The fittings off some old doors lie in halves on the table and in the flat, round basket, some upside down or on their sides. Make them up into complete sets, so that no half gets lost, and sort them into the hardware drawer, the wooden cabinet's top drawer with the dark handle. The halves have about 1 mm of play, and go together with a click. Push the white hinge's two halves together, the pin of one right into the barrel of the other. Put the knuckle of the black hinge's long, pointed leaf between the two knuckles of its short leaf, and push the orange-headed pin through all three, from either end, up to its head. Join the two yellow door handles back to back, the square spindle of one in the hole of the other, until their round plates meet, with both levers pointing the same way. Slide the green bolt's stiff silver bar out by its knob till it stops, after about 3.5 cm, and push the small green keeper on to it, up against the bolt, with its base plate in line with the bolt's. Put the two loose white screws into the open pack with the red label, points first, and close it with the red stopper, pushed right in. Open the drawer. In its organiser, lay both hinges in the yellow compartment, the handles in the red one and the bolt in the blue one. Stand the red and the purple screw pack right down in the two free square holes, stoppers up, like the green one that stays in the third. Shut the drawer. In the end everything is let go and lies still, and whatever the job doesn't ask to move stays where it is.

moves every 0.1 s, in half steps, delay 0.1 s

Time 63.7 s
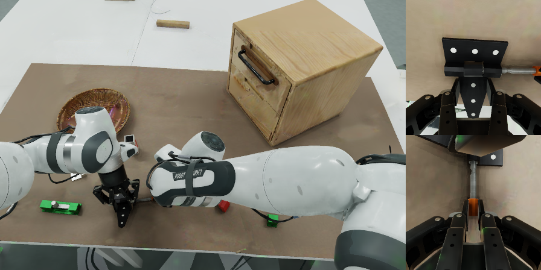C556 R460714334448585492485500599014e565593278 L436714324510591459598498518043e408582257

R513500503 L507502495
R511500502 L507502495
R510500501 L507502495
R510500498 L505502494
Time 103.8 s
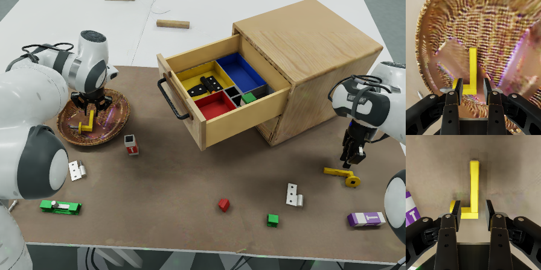C556 R619704362494595470517530594034e591587279 L392702412467594495593534515035e415599302

hold
hold
hold
hold
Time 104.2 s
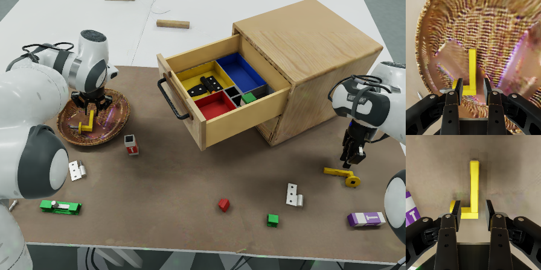C556 R619704362494595470517530594034e591587279 L392703412467594495593534515035e415599302

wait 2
R500508497 L496508496
R498516496 L494516495
R497534492 L487532494
R495548488 L483546493
R495550488 L484548494
R495548490 L485546492
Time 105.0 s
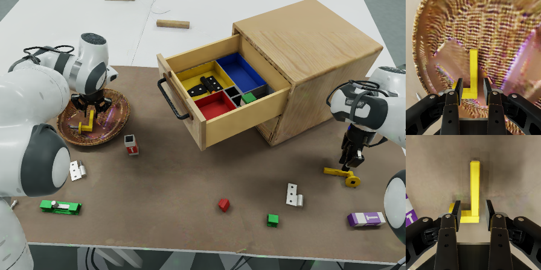C556 R619709360495595471517530594034e591587279 L390707412466594493593535515035e415600304

R496538496501502501496 L490536494503502500494
R494530500500502503495 L494526495503502500494
R495520503500502503491 L497514495503502500490
R495514506500502503495 L498508496503500500495
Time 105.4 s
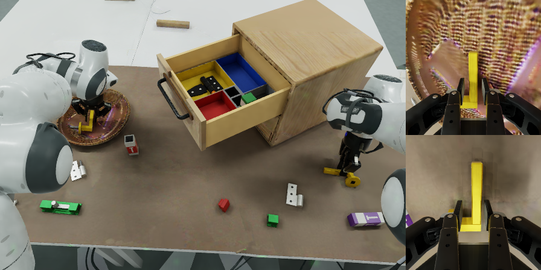C556 R619713358496596471517530594030e590587279 L388712411466594493593535515029e415602305

R496512507500502503491 L498504496503500500492
R496510507 L498502496503500500495
R496510507 L498502496
R495510506 L498502496
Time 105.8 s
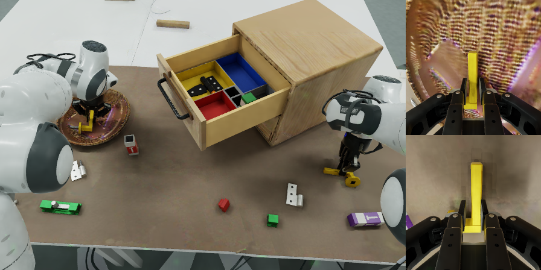C556 R618713358496596471517529594021e590588280 L388712411466594493593535515021e415602305

R498508506 L498502496
R500506506 L498502496
R503502505 L497498495
R503498505 L497496495
